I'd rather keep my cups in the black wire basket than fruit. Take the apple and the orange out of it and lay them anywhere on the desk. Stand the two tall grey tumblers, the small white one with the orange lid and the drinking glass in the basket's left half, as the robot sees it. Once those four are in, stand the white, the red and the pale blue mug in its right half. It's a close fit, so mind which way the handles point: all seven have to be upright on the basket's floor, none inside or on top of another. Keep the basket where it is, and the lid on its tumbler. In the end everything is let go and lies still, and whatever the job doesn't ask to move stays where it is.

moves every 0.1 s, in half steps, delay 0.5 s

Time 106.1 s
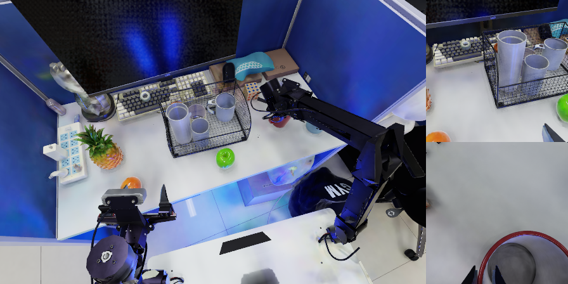C563 R568667375530574560589500455010 L459626283498531595600499503087

R438452415496488501492
R437458411496490501492
R437464413498490500492
R435466414498490500492
R429466421498490500492
R425466426496492499492
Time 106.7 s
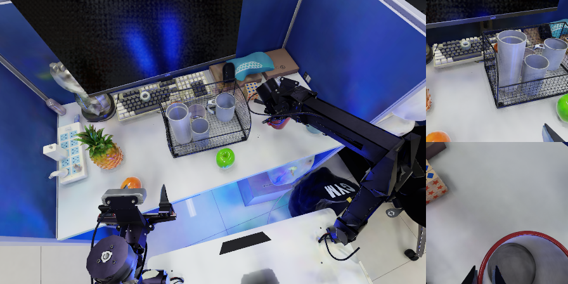C563 R560655365526575561592500461010 L459626283498531595600499503087

R417466445497490497492
R411470460497488495492
R414474491499488496492
R418478515501488494492
R440496543502488492492
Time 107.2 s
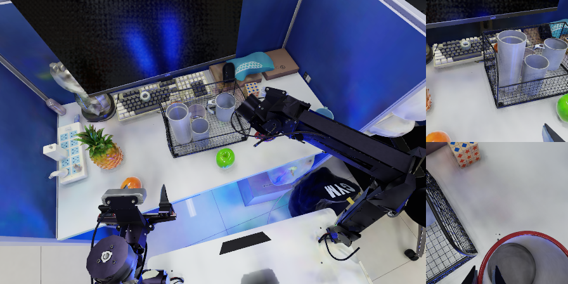C563 R542645346518575563596501471010 L459626283498531595600499503087

R461512560502488490492
R478528567502490492492
R490540567501492494492
R489540553500494498492
R487538538
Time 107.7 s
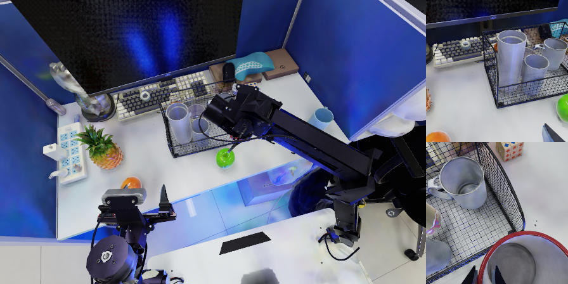C563 R520637343511575566598503481010 L459626283498531595600499503087

R486528515
R491518504
R494512499
R494510499
R494506499
